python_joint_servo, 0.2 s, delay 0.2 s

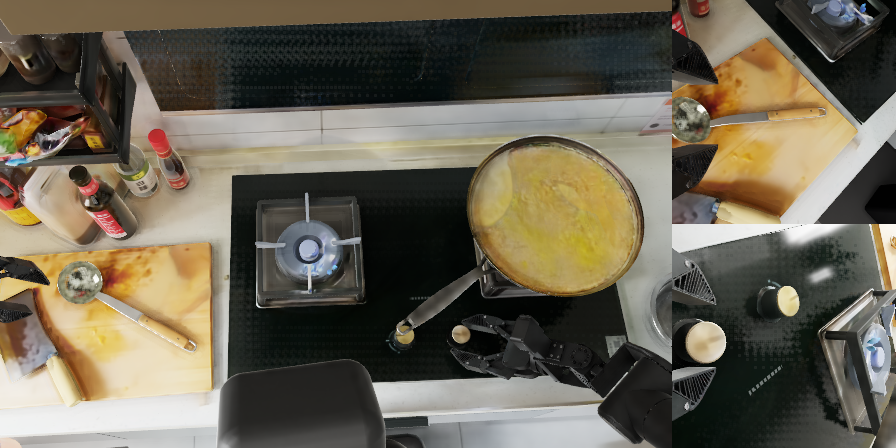R joints 76 -79 -24 -108 -37 -17 25, 275 -297 26, 36 68 -64, 88 -47 0, 55. L joints -20 93 -29 -80 17 -58 -71, 338 437 220, 6 -48 -87, -74 56 -36, 54. Camera 36 -35 1211, 38 -3 -93, -5 -100 1
right.servo_j([1.331, -1.383, -0.422, -1.890, -0.651, -0.303, 0.430])
right.gripper.move(0.055)
left.servo_j([-0.347, 1.615, -0.506, -1.396, 0.303, -1.011, -1.241])
left.gripper.move(0.054)

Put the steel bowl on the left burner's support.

right.servo_j([1.421, -1.154, -0.651, -1.961, -0.592, -0.221, 0.604])
right.gripper.move(0.056)
